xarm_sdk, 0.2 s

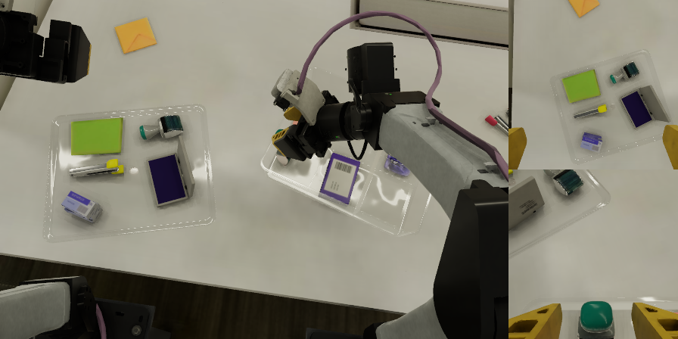R 348 -46 108, 22 68 -70, 95 -30 1, 47. L 276 272 317, 49 -1 -87, -1 -100 1, 94. Camera -10 -9 707, 41 1 -91, 13 -99 5
right.set_servo_cartesian([348.4, -45.6, 107.6, 179.4, -45.8, 72.7])
right.set_gripper_position(421)
left.set_servo_cartesian([275.6, 271.5, 316.9, 179.7, -29.5, -0.2])
left.set_gripper_position(850)

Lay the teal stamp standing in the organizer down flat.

right.set_servo_cartesian([345.7, -46.7, 104.3, 180.2, -45.4, 72.1])
right.set_gripper_position(411)
left.set_servo_cartesian([275.6, 271.5, 317.0, 179.7, -29.5, -0.2])
